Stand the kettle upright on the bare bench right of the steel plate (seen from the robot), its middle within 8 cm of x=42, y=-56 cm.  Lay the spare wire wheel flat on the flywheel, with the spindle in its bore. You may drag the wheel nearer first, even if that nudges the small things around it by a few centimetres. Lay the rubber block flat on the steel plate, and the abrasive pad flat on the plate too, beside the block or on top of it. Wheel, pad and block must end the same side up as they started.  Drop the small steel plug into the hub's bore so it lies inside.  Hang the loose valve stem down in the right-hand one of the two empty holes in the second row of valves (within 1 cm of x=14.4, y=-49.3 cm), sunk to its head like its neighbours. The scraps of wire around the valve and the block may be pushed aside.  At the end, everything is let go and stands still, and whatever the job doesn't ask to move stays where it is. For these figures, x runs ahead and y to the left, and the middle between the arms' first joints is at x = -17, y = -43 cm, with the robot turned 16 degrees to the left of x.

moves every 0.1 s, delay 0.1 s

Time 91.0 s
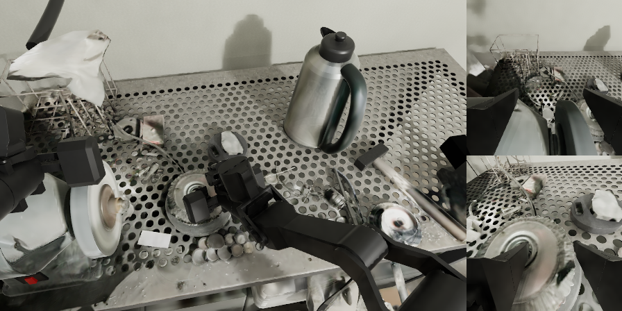C555 R489654333452559565586514550056 L433591314489556582599499514087

R501502500
R500502499500500500514
R500503499500500500514
R501502499500500500514
R501503499
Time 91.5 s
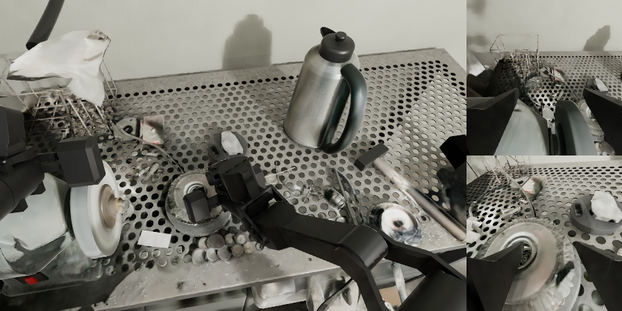C555 R489653333452558566586514550070 L433591314489556582599499514087

hold
hold
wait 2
R501484499
R501465498
R505457494
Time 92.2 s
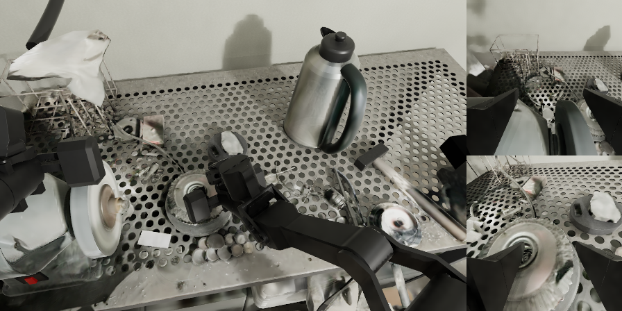C555 R490648332452559565586514550068 L433591314489556582599499514087

R509459489
R511463485
R512462485
R507477491
R503492497
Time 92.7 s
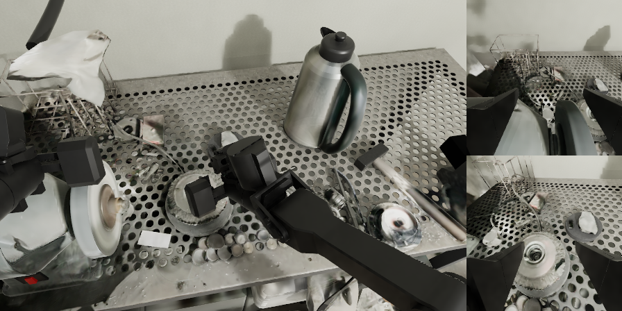C555 R494630327452558566585514550068 L433591314489556582599499514087

hold
hold
hold
hold
hold
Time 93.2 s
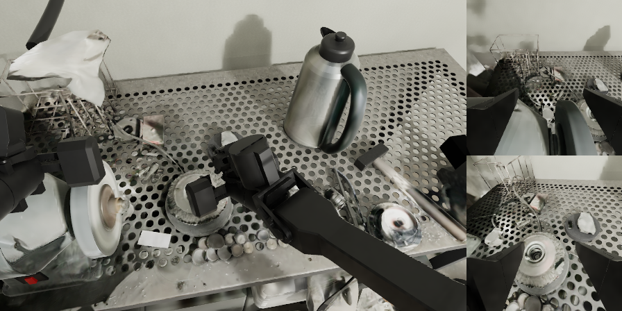C555 R494630326452558565585514550068 L433591314489556582599499514087

hold
hold
hold
hold
hold
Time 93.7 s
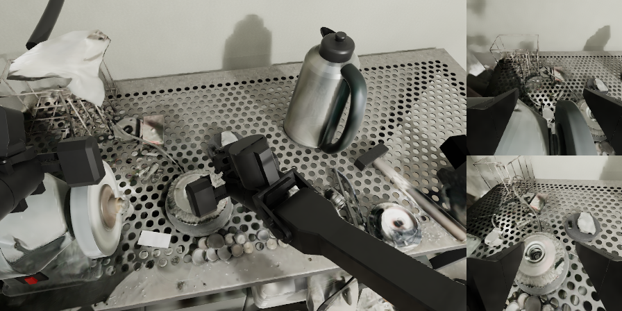C555 R494630326452559565585514550068 L433591314489556582599499514087

hold
hold
hold
hold
hold
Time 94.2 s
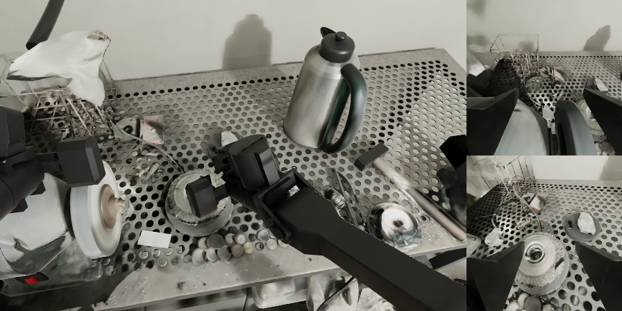C555 R494630326452558565585514550068 L433591314489556582599499514087

done
